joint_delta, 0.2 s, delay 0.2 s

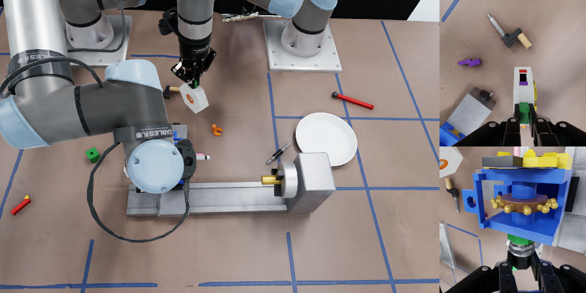R joints 105 -54 69 -74 -98 282, 536 -130 137, -47 -27 -84, 87 2 -49, 27. L joints -125 -92 -119 -57 89 104, 301 -8 140, 2 -3 -100, -65 76 -3, 13. Camera 869 17 792, -49 6 -87, 2 100 5

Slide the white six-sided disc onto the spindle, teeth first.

R501500499499503500473 L538518479545480374487
